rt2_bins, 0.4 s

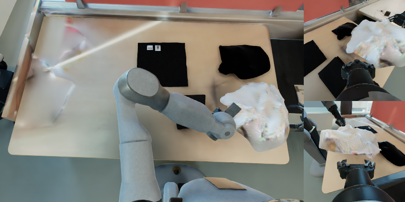R 398 -447 145, 19 70 -69, 97 -25 0, 91. L 399 -153 144, 40 -37 -84, -68 -73 0, 0. Camera 116 206 1092, 33 0 -94, 4 -100 1

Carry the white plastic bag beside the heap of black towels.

0 130 103 90 127 128 128 29 129 102 90 129 130 128 255
